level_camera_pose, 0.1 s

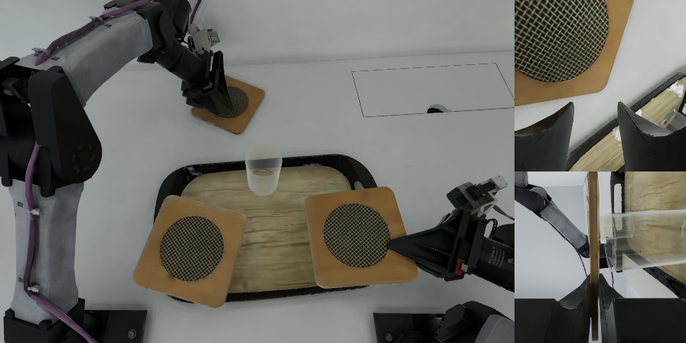R 212 430 67, -86 15 49, 14 99 -4, 6. L -87 517 395, 57 82 8, 82 -56 -12, 43. Camera 576, -1 92 40, 100 1 0
R553607267414515549514599496006 L478629349557582508582444488043

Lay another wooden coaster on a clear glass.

R554609268414516549516599495000 L478630348557582507582444489043
